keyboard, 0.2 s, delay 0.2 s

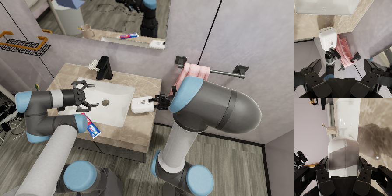R 38 845 519, -97 24 -1, 24 97 -6, 55. L -244 663 455, 73 50 46, -22 -46 86, 85. Camera 945, 1 83 55, 100 -1 0

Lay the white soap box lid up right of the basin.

R> d10 f7 i1 e3 j3 x40
